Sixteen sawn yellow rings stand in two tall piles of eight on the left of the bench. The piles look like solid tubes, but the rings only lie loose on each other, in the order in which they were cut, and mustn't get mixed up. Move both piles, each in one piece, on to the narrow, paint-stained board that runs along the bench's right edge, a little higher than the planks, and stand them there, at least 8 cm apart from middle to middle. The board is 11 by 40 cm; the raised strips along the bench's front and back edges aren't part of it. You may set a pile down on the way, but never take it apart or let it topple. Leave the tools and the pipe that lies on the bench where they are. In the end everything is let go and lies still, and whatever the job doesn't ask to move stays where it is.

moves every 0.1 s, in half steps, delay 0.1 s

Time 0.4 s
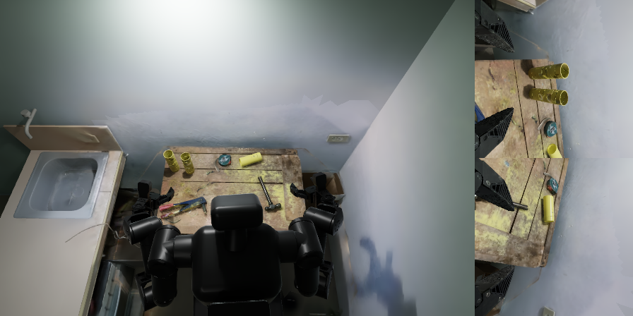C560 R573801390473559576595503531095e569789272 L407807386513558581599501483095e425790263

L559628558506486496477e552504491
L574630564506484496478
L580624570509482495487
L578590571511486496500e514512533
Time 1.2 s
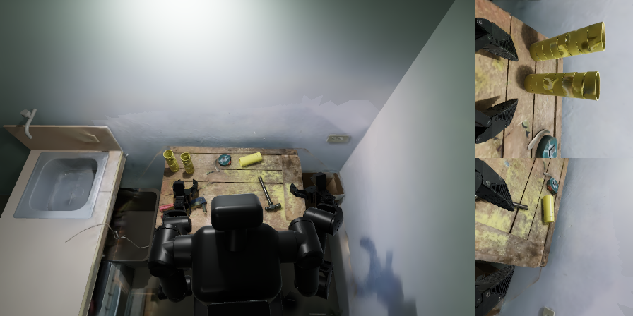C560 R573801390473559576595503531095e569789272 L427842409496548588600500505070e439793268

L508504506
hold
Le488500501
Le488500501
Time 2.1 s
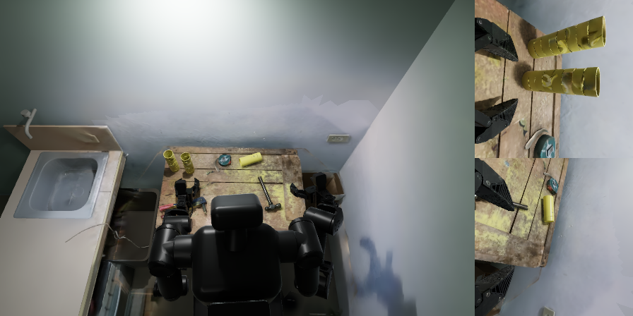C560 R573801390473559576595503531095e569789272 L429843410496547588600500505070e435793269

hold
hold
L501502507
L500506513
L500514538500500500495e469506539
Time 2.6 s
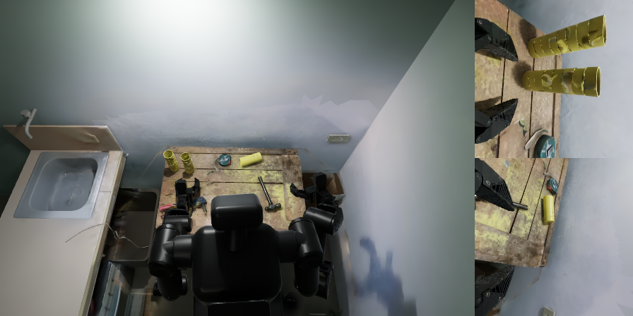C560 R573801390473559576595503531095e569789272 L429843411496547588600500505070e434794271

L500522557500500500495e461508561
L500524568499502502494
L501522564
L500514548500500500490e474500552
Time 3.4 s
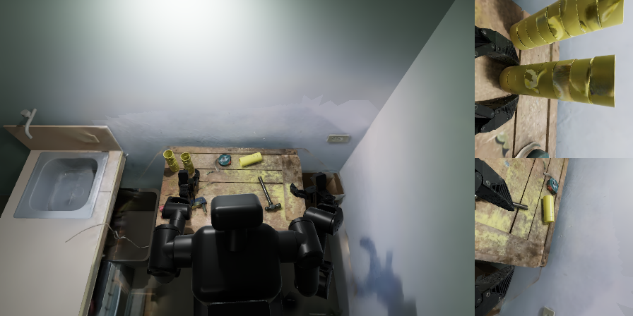C560 R573801390473559576595503531095e569789272 L429849427495547588600500505055e425795287

L500500500500500500492e481496502
L500500500499502502494
L503500499500500500495
L500500500500500500495
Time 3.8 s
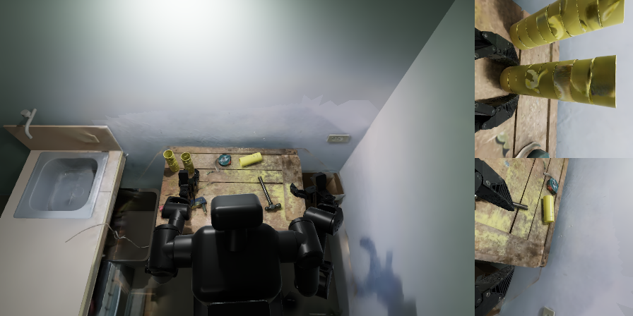C560 R573801390473559576595503531095e569789272 L429849427495547588600500505051e423794288

hold
L498498499500500500506
L500496500
L500486500
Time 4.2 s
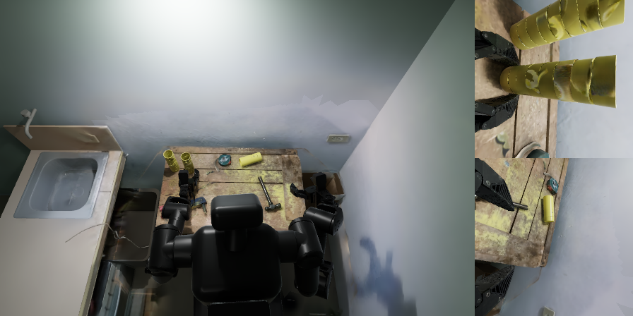C560 R573801390473559576595503531095e569789272 L429849427495547588600500505051e423794288

L502476501e469492501
L500470500e464490501
L499470502
L504478502
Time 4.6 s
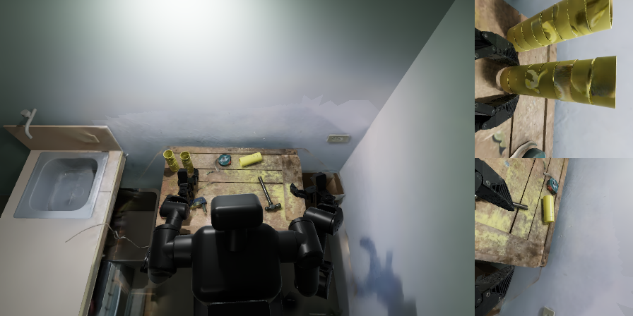C560 R573801390473559576595503531095e569789272 L429846427495547588600500505051e419793288

L502488501
L498494499
L497496501e488496503
Le488496503
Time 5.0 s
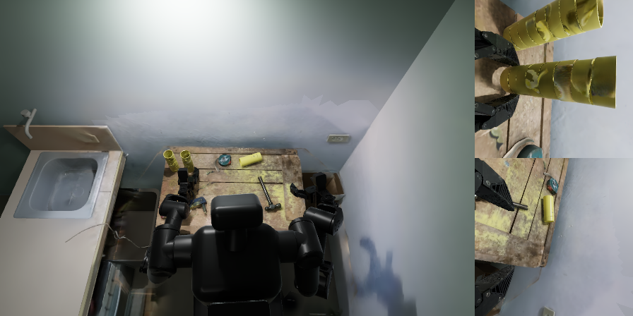C560 R573801390473559576595503531095e569789272 L429844427495547588600500505051e418793287

hold
hold
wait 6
L500500500501500503500
L509500495501502503500
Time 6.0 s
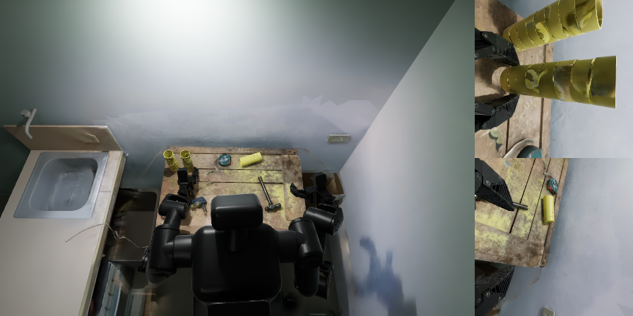C560 R573801390473559576595503531095e569789272 L429843427495547588600501505051e417792288

L519500491501506503500
L535498485499510502500
L546498481500512500500
L561500473500514500500
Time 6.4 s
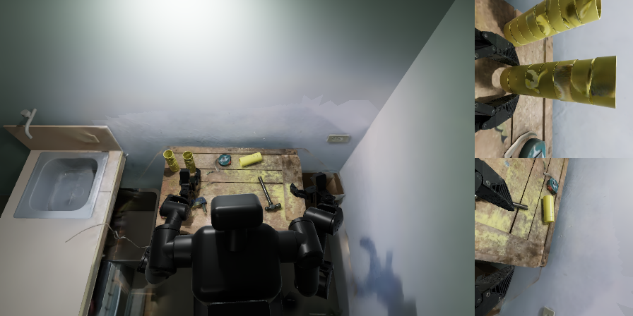C560 R573801390473559576595503531095e569789272 L433843425499547588600502501051e416792286

L570502468498516499500e488494483
L588500461499522497500e488494483
L596500458499524497500
L607502452498526495500
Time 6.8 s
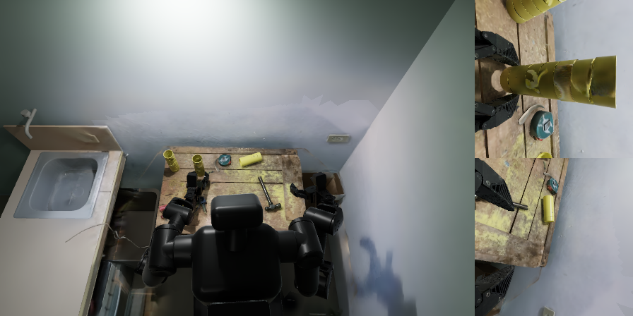C560 R573801390473559576595503531095e569789272 L448843419510547588599501488051e415791283

L613500450496526494500
L607500452498526495500
L605498453500526496500
L589498459501522498500
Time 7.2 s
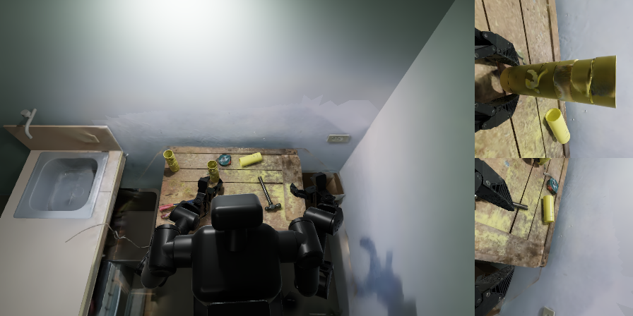C560 R573801390473559576595503531095e569789272 L469843410528548583595496470051e415791281

L579498466501520498500
L563502472502516501500
L551502479502512501500e514504498
L538512484502510501500e514504498
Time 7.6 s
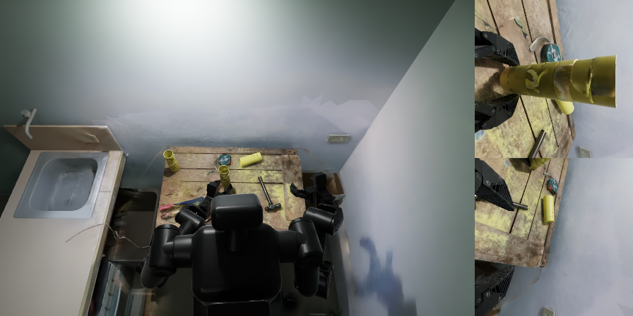C560 R573801390473559576595503531095e569789272 L483844404538547580591497459051e415791281

L528522486499506502500
L512528492500504504500
L504522500502502505500
L499518502
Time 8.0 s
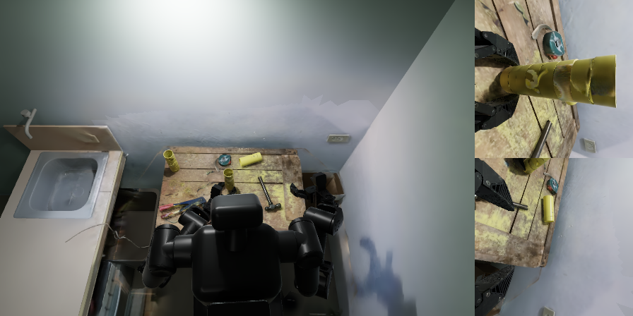C560 R573801390473559576595503531095e569789272 L488848402540547578589499455051e417792281

L503512499
L503506499
L503506499
L503504499500500500520
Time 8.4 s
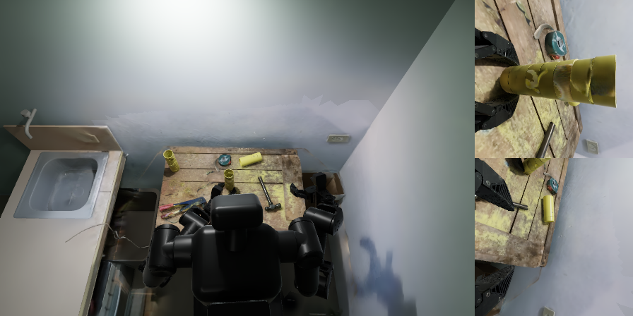C560 R573801390473559576595503531095e569789272 L488849402540547579589500455051e417792281

L501504498500500500520
L501502498500500500516
L501502498500500500507
hold
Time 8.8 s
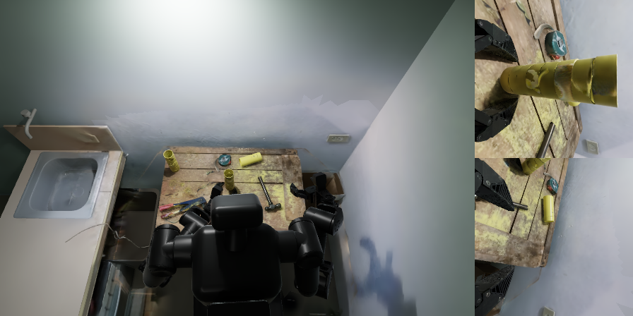C560 R573801390473559576595503531095e569789272 L488850402540547579589500455069e418792281

hold
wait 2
R498500499 L498498495
R496500500 L494494489
R480500500 L475482469
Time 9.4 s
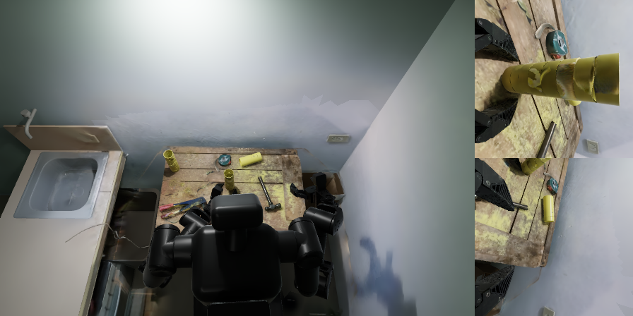C560 R573801390473559576595503531095e568789272 L488850401540547579589500455069e417792280

R468500499502498501500 L457472454
R442500498504496502482e491496481 L428470450499496502500
R427502497504496502482e488494477 L410470457499492502500
R402502493504492502478 L389480487499488502500
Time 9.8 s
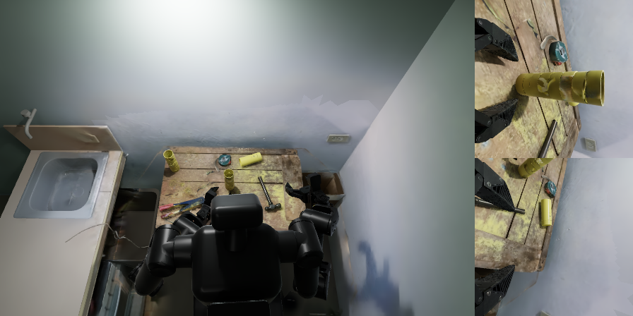C560 R566801391472557577595502532090e566789270 L478845393539547579590499456069e409788273

R389502493504492502485 L382488512500486500500
R378502493505490502492 L372492536502484501500e482486485
R374500493505490504500 L368498543501482503500e492492494
R374504493505490504500e491496485 L364500548501480503500
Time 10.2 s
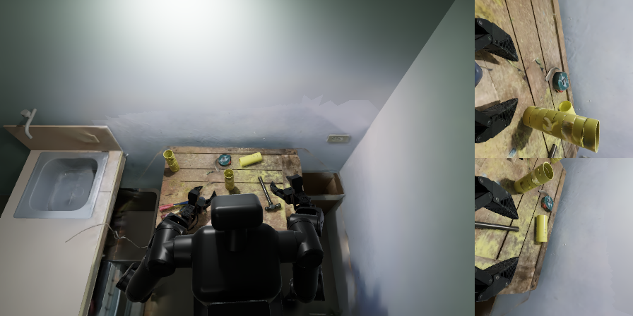C560 R545801390469554578593501536071e562788266 L455842396532547582594499465069e403783268

R371504494505490504500e498496490 L366498549502482501500
R375530489504490502500 L365498551501482503500
R374552491505490502500 L364496552501482503500
R378592488503490503500 L372496549502484501500e498506523
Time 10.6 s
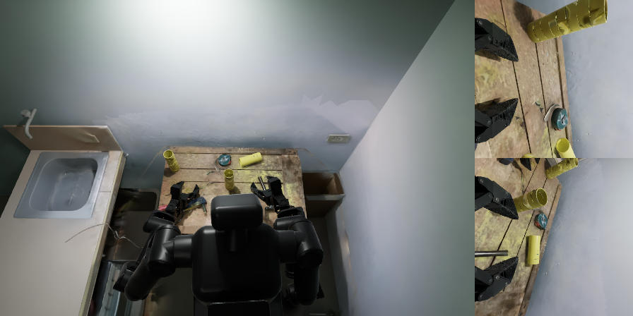C560 R521803390464550579591500541071e560787263 L430843404521547586597500476069e400782270

R383616486501492503500e513494491 L378496546502484501500e502508525
R403630487497494501500e524502509 L405496536500486500500
R419628490501492498500 L426496528499490502500
R443612494503494499500 L457498518499494502500
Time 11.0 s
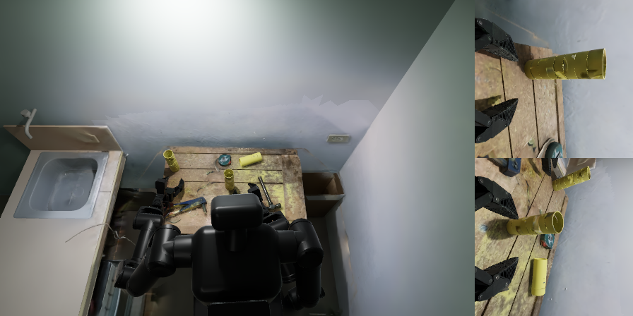C560 R500824390460547579589500545071e560786261 L409843412513547587599500485069e400783274

R459600493e517512530 L473498512
R479568497e528512535 L489498506
R491544500 L492498503
R497520501 L497498503
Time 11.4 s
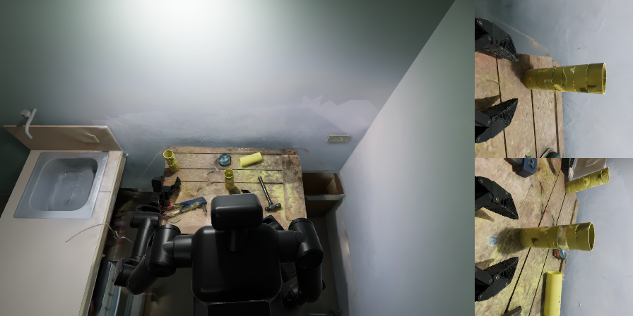C560 R493841389459546578589500546071e563788266 L405843414511548587599500487069e399783276

R498510499e529502522 L497498503
Re530502520
hold
hold
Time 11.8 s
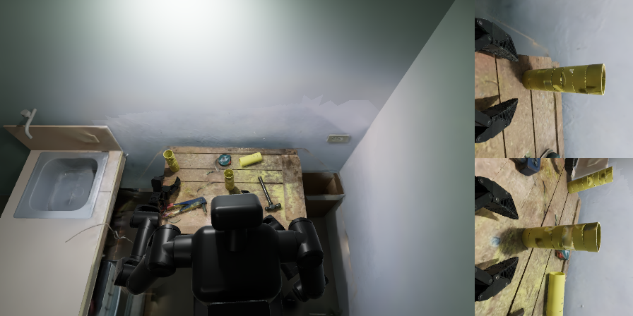C560 R493843389459547578589500546071e566789269 L405843414511547587599500487069e399783276

hold
hold
hold
R498502505 L502502505
R494504513 L501504512
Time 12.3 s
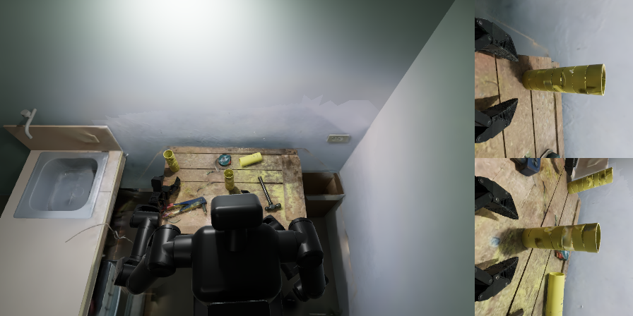C560 R493843389459546578588500547071e566789270 L405843414511548587599500488069e399783277

R483512532500498500495e506514549 L506514536503500499495
R471520548499498502495e502520569 L510524555503498499495
R473520560501498498495 L514524566501498498494
R471516559503500499495 L514520566
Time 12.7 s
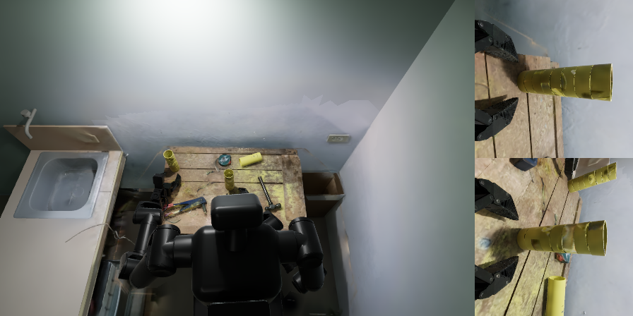C560 R490847395458547578588501547068e566791277 L405847421510547588599500488066e401785283

R474510543502500501490 L510512551503502499490
R482506529500500500490e509504548 L509508533503502499490
R493502516500500500490e526500540 L504504515500500500491
R500498509503496499494 L506502507500500500495
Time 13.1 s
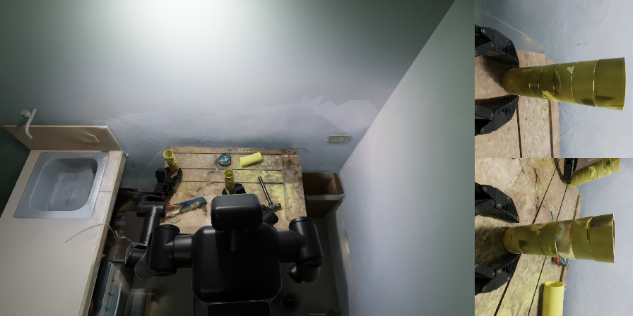C560 R485849402458547578589501546059e564793286 L406849430511547588599500488057e404787292

R501500503501498498490 L504500502500500500491
R500502500500500500490 L504500500500500500492
R500502500500500500492 L504500500500500500494
R500500500500500500495 L504500500500500500495
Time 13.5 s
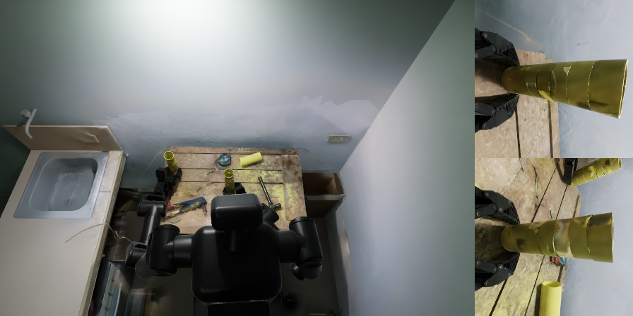C560 R486849403458547578588500547051e566793289 L406849430510547588599500488051e404787293

R500500500500500500495 L504500500500500500495
R500500500500500500495 L504500500500500500495
R500498500500500500506 L502498501500500500505
R500496500 L500496500
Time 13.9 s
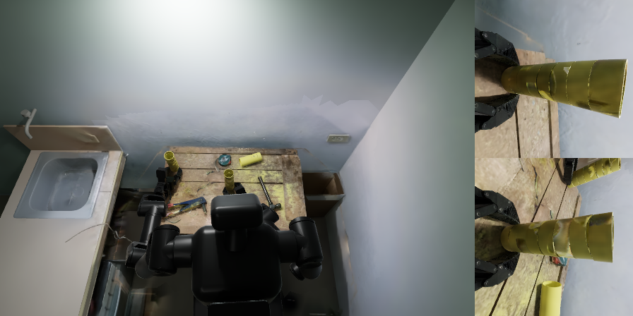C560 R486849403458547578588500547051e566793289 L406849430510547588599500488051e404787293

R500486500e521496516 L500486500
R500476500e527496519 L498476499
R501470503 L495468502
R501470503 L495470502
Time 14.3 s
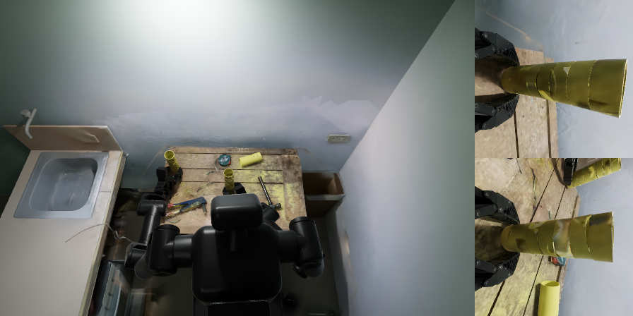C560 R485847402458547578588501547051e569792290 L407847430511547588599500488051e404787292

R501480503 L495478502
R501488503 L495486502
R504496502e513498510 L496494500
R505496502e513498510 L497496501
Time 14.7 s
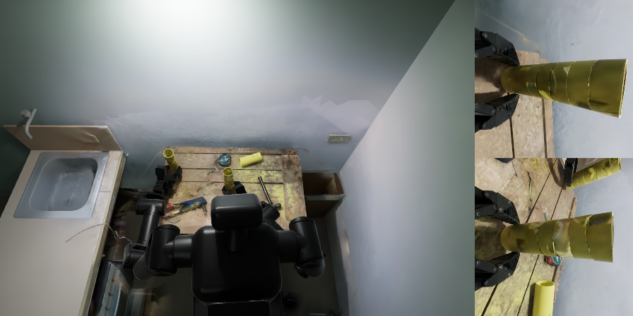C560 R485844402458547578588501547051e570792291 L407844430511547588599500488051e402786291

R503496503 L496498500
R501496503 L496496500
R499496502 L497496501
L497498501
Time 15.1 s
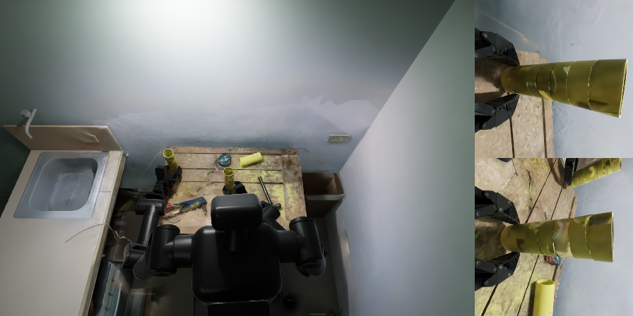C560 R486844402458547578588501547051e571792292 L407843430510547588599500488051e402786291

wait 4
R500498500 L499500502501500503500
R500496500498500504500
R510488502 L508500497501502503500
R521480507499504502500 L516500494
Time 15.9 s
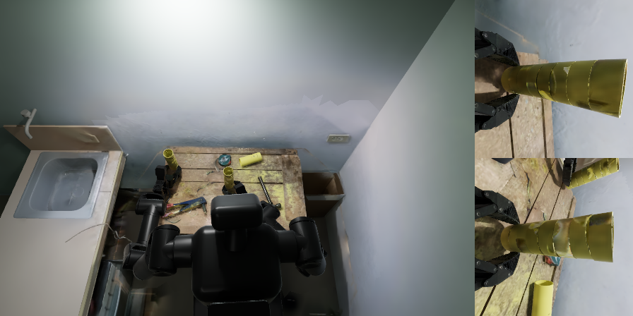C560 R485842403457546578588502548051e571792292 L406843430510547588599501488051e402786291

R538476513500506500500 L534500489502504501500
R546476514498506499500e530492502 L546500486500506500500
R567486522498510499500e535490500 L562502480500508500500
R577492528501510498500 L570500477500510500500
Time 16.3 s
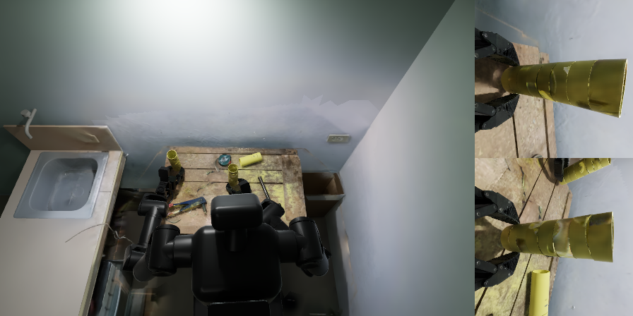C560 R492838405460546579590503544051e575791292 L412843428512546588599502486051e403786289

R595500532501512498500 L587502469499512497500
R605502535499514497500 L595502466498512499500
R622504540500516496500 L612502461499512497500
R630502542502518496500e521490483 L623502457500514496500e535514472
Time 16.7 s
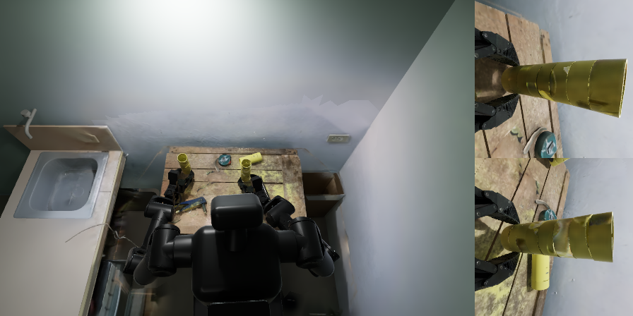C560 R510837412467546582593502536051e582788291 L428843423518546587598501479051e405787285

R644504546501520494500e516492483 L632502452498516495500e539516472
R648506546501520494500 L634500451496516494500
R644504546501520494500 L631498454498516495500
R642506545501520494500 L625498456500514496500
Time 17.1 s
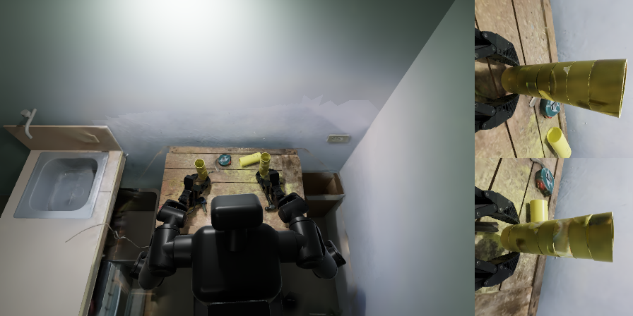C560 R537836421479546586597498525051e586786289 L453843414529547584595498469051e411790280

R624502541501516498500 L613500459499514497500
R614500539501516498500e501500507 L605500462501514498500
R599504534500514500500e494504508 L588498470503510499500
R583510529501514503500 L580498473501510498500
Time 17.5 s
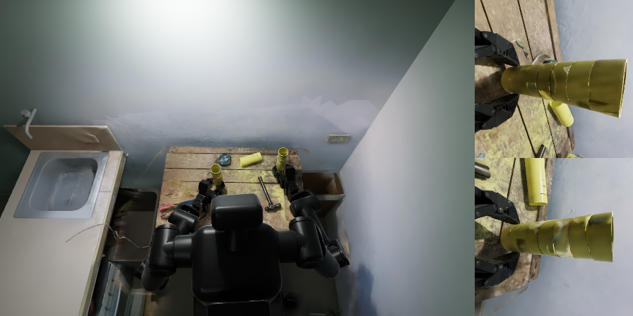C560 R561837429489546588599496514051e589785291 L474844406536547581592497460051e416791278

R569520523501510503500 L565500479500508500500
R555526519499508502500 L551502484502506501500
R541532512497506501500 L538510489
R526532510499506502500 L527520493501504503500
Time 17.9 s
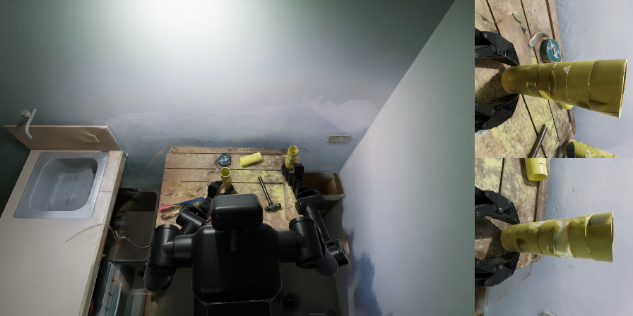C560 R573841433494546589600497508051e588785293 L485844402540546579590497456051e419792278

R511532505499504506500 L512524497
R500530500497502507500 L504520500502500505500
R496522498 L502518501
R498516499 L507512499e493500510
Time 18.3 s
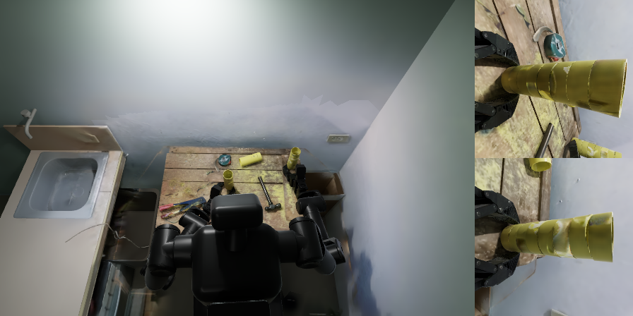C560 R576847434495547588600499506051e586786295 L487849402540547579589500455051e420793279

R498512499 L504506500e489498510
R498508499 L503506499
R497506497499500502519 L501504498500502500519
R497506497499500502519 L501504498500502500519
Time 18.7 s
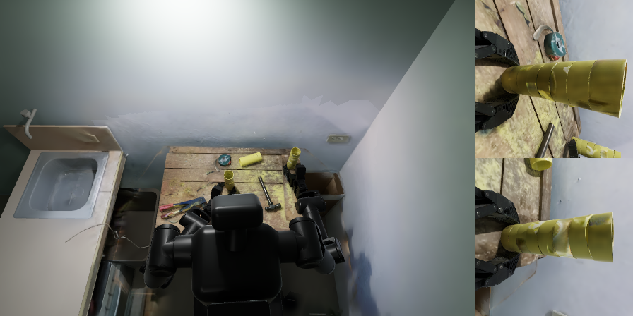C560 R576847434495546588600500506052e586787296 L487849402540546579589500455052e419793280

R499506497499500502516 L501502498500500500516
R499506497500500500508 L501500498500500500507
hold
hold
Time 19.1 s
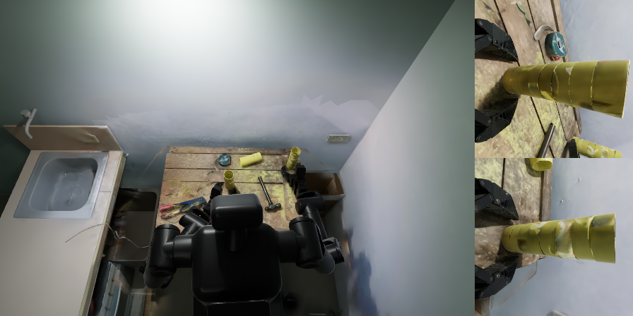C560 R576848434495546588600500506069e585787295 L487850402540546579589500455069e419793280

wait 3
R501496494 L498496495
R501492487 L494490489
R498476462 L475470464
R498462437498498499500 L455452444499496502500
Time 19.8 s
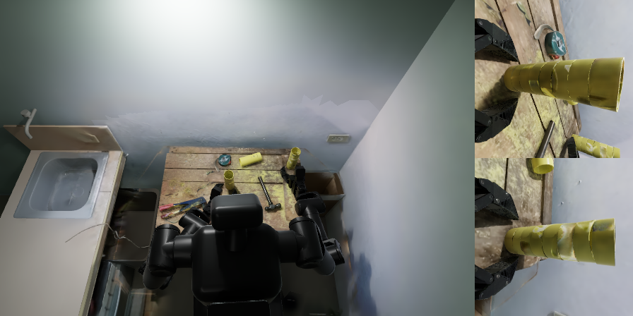C560 R575847432495546589600500506069e586786292 L487848400541546579589500454069e417791278

R473452415498494499500 L426438427499492502525
R454448407500492500500 L407430418500492500525
R421460418500486500500 L389446430500488500521
R403474432498484499500 L384462445500484500509
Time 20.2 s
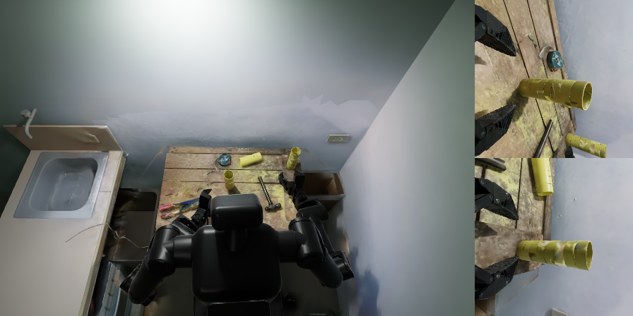C560 R567837417491546588600501510069e590783279 L472835386537546581591500459088e405783264

R380486445498480499500e478502466 L389484458497484501500
R370494452500480500500e469510477 L397496466499486502500e488452440
R365500454498482504500 L421502475499488502500e502468452
R367500455499480502500 L441506480497490501500
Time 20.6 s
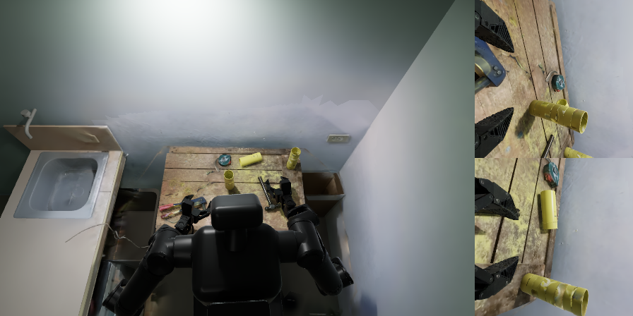C560 R544835406480547586597500522069e587782272 L452831379529546584595500468095e399772251

R369498456499480502500 L468500492
R368496457499480502500e464516497 L486500498
R367498459502480501500e459518499 L496498500
R367498459501482503500
